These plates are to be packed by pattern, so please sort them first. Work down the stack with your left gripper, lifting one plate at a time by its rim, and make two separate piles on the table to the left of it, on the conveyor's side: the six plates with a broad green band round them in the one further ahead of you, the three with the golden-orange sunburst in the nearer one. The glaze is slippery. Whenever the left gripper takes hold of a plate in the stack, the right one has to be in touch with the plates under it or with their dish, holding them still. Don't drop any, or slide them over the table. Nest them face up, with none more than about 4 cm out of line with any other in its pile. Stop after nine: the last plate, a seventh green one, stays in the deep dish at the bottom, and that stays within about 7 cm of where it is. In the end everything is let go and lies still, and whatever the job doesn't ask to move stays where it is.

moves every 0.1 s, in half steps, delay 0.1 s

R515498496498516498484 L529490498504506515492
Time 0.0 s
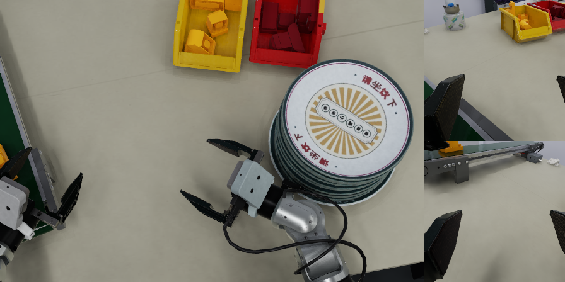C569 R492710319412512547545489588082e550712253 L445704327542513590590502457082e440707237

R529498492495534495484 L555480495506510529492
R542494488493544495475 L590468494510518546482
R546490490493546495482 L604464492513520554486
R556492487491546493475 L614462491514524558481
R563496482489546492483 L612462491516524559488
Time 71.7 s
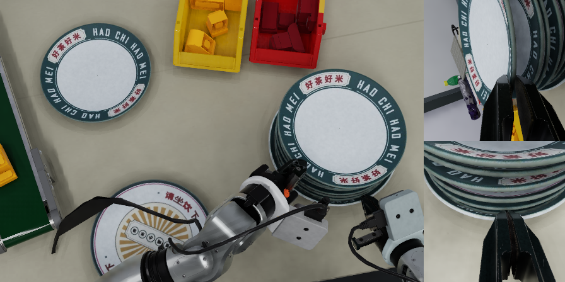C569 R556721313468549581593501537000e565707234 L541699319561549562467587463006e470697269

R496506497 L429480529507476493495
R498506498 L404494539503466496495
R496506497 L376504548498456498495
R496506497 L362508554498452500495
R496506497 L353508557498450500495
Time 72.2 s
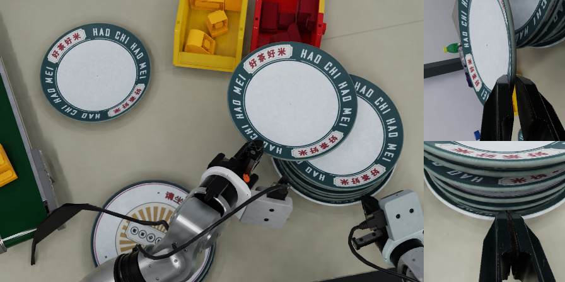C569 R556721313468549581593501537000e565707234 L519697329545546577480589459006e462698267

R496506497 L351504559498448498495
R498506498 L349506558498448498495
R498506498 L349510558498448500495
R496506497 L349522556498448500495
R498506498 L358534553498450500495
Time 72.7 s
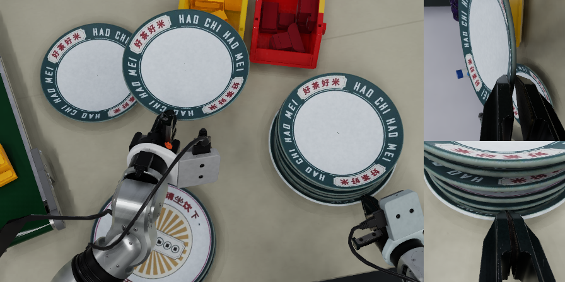C569 R556721313468549581593501537000e565707234 L486698344514546588498589454006e454698265

R496506497 L375560546498456500495
R496506497 L390578540498462500495
R498506498 L409590530498470500495
R496506497 L424592526500476502495
R496506497 L449578517500484502495
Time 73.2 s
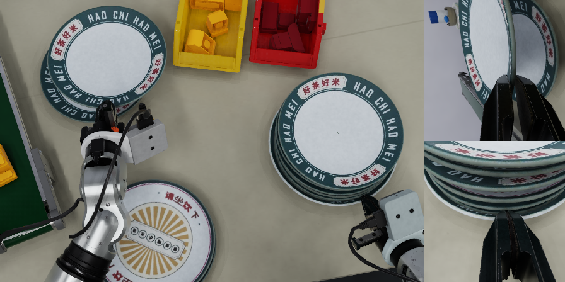C569 R556721313468549581593501537000e565707234 L462713353490545588512589456006e454700263

R498506498 L466566510500490502495
R496506497 L483550504
R496506497 L490542501
R496506497 L494526499498502502514
R498506498 L496512499498502502511
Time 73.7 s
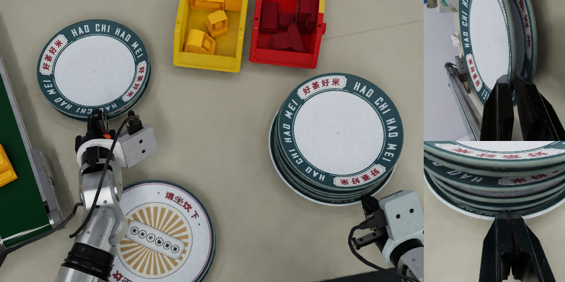C569 R556721313468549581593501537000e565707234 L458723354485544589514590458008e456702263

R498506498 L499512496496502501508
R496506497 L495514495494500501500
R498506498 L497514495494500501500
R496506497 L497514494494500501500
R496506497 L497512495
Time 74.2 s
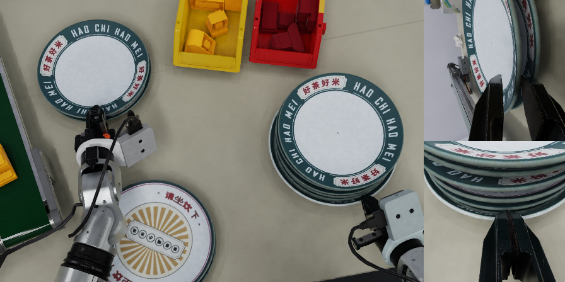C569 R556721313468549581593501537000e565707234 L458723355486543589513590458016e456701263

R496506497 L501510496
R496506497 L501508496
R496506497 L498506498
R498506498 L498504498
R498506498 L500504498
R496506497 L498504498
R498506498 L500504498
R498506498
R496506497
R498506498
R496506497
R496506497
R496506497 L502496488
R496506497 L503490476
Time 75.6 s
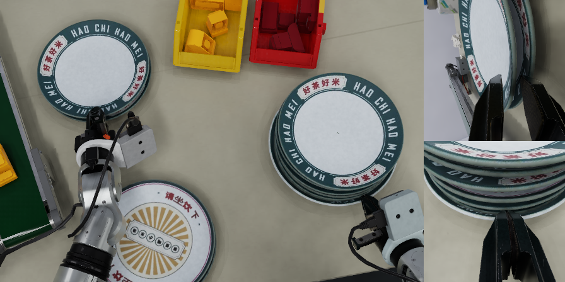C569 R556721313468549581593501537000e565707234 L458724354486545588513589457016e455702262

R498506498 L507482465
R498506498 L511472463
R496506497 L535450468506510503500
R498506498 L554436477508520503500
R496506497 L584438473506532503500
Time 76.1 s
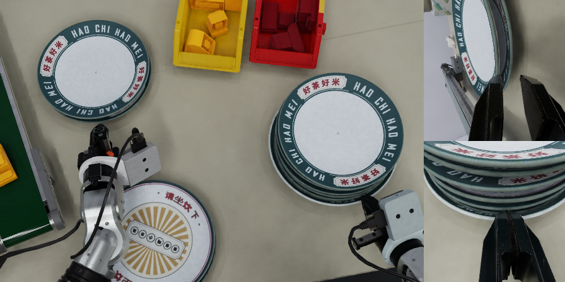C569 R556721313468549581593501537000e565707234 L463720345491548587510588453017e452705258

R496506497 L606450466504538501500
R496506497 L625456456504546501500
R498506498 L634460451504550501500
R498506498 L640462450504552503500
R496506497 L644464449504552503500
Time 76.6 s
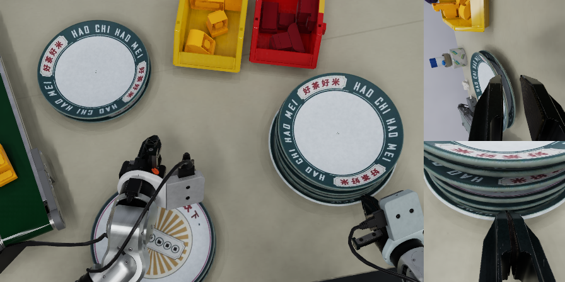C569 R556721313468549581593501537000e565707234 L492714334520550584494586450017e453705258

R498506498 L642460451506552503500
R496506497 L642462449506552501500
R496506497 L638464448504552501500
R498506498 L638464448502552500500
R496506497 L615470459502542500500
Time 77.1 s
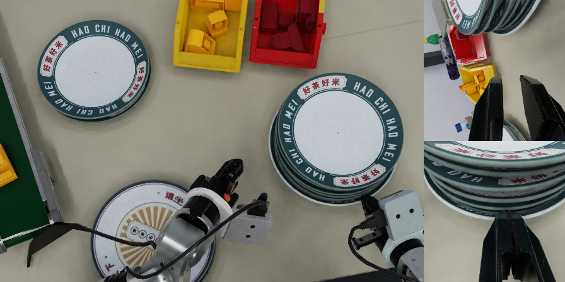C569 R556721313468549581593501537000e565707234 L525707320551550570474587457017e461703263

R496506497 L591480470500532500500
R496506497 L561496494500518500500
R496506497 L547504510502512500500
R498506498 L526504516
R498506498 L511498510
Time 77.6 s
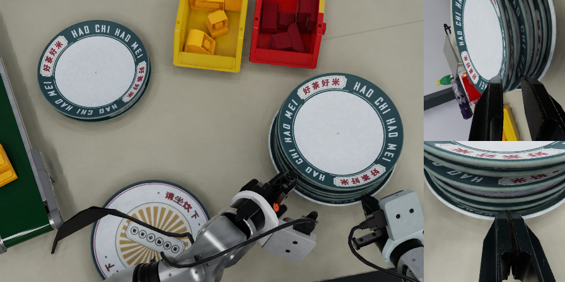C569 R556721313468549581593501537000e565707234 L539708317560552561465585462017e468701266

R496506497 L505490505
R498506498 L505486505503500494500
R496506497 L505486505503500494500
R496506497 L505486505503500494500
R498506498 L501488506
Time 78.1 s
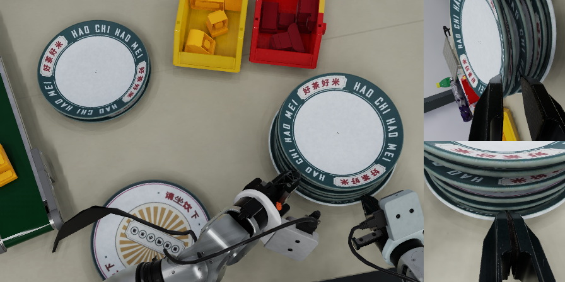C569 R556721313468549581593501537000e565707234 L539707317561551561465586462017e468700266

R496506497 L501490506
R496506497 L500494502
R496506497
R496506497
R496506497
R498506498
R496506497 L504502503495500503500
R496506497 L507506505491500509500
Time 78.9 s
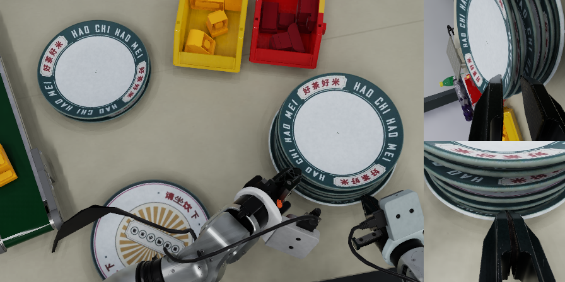C569 R556721313468549581593501537000e565707234 L540706317561550561467586463017e469700267

R498506498 L507512507491498509500
R498506498 L505514507495498505500
R496506497 L503512506
R498506498 L505508507
R498506498 L507508505
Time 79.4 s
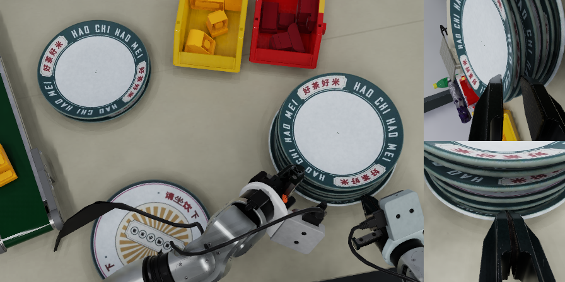C569 R556721313468549581593501537000e565707234 L541708319559554560465584459017e471698268

R496506497 L507508505
R498506498 L507508505
R498506498 L507506505
R496506497 L508506503
R498506498 L508506503
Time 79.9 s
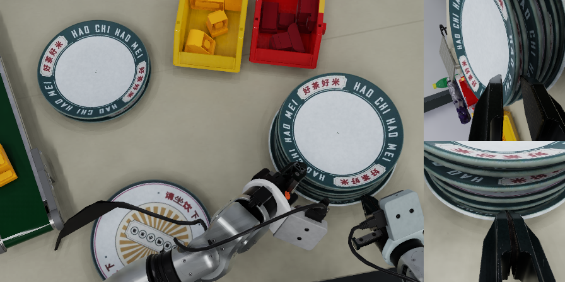C569 R556721313468549581593501537000e565707234 L542708320559554560465584459017e472698268

R498506498 L506506503
R496506497 L506506503
R498506498 L506504501500502502484
R498506498 L504502501500502502484
R496506497 L504502501500500502495
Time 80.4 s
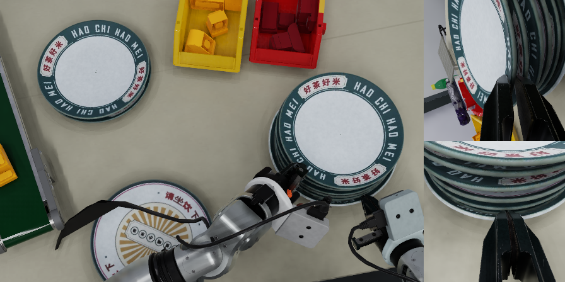C569 R556721313468549581593501537000e565707234 L543709321559554560464584459006e473698268

R498506498
R496506497
R496506497
R496506497 L497490494502502500496
R496506497 L493476491
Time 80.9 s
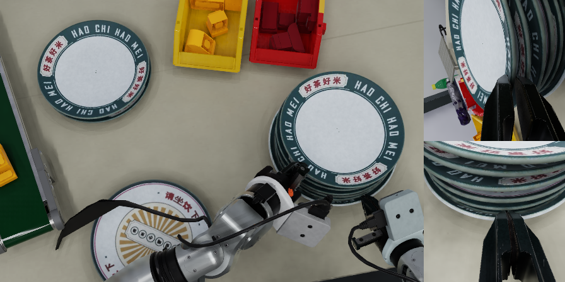C569 R556721313468549581593501537000e565707234 L543709321558555560464584459006e472697268

R496506497 L490464485503502496496
R498506498 L486456482505500493496
R498506498 L489460490507500491496
R496506497 L492466497507498493496
R498506498 L495474503507498493496
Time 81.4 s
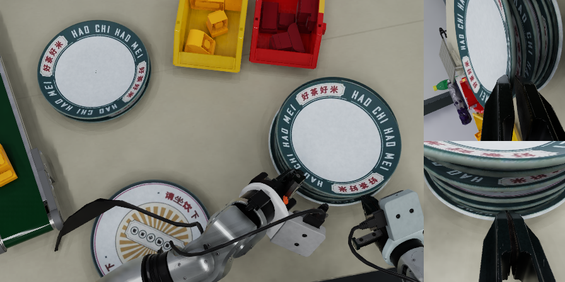C569 R556721313468549581593501537000e565707234 L541705317560555558463583459006e470698269

R496506497 L495478505507496495496
R496506497 L497480508507498495496
R498506498 L499482508507498495496
R496506497 L499482508507498495496
R496506497 L499482508507498495496
